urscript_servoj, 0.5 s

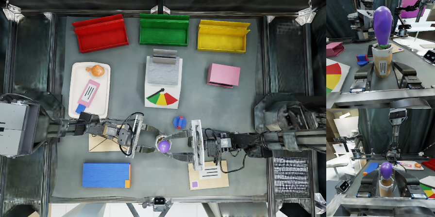R joints 18 11 55 14 -69 -4, -87 -20 156, -8 100 2, 100 9 -1, 33. L joints -6 31 49 8 -74 -2, -85 -4 51, -25 -96 -11, -97 25 1, 52. Camera -10 -1 705, 7 -2 -100, 0 -100 2
servoj([0.3061, 0.1962, 0.9526, 0.2364, -1.1959, -0.0678]) # right
rq_move(127) # right
servoj([-0.1117, 0.5373, 0.8588, 0.1323, -1.2956, -0.0378]) # left
rq_move(56) # left

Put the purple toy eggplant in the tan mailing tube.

servoj([0.3056, 0.2758, 0.9629, 0.2293, -1.2653, -0.0485]) # right
rq_move(40) # right
rq_move(101) # left
